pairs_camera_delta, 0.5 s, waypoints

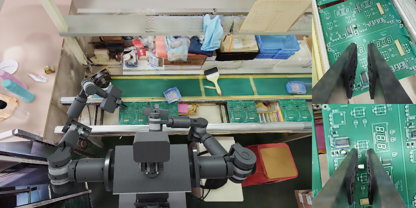R 2 52 1240, 2 -2 100, 100 9 -2, 9. L -213 21 1205, 57 44 69, -30 90 -32, 10. Camera 1302, 2 -37 -93

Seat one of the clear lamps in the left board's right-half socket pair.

R: position x=+0 y=+4 z=+5 rotation rx=+0.0 ry=-0.1 rz=-0.3 grip=-2 | L: position x=+0 y=+0 z=+0 rotation rx=+0.3 ry=+0.0 rz=+0.1 grip=-1
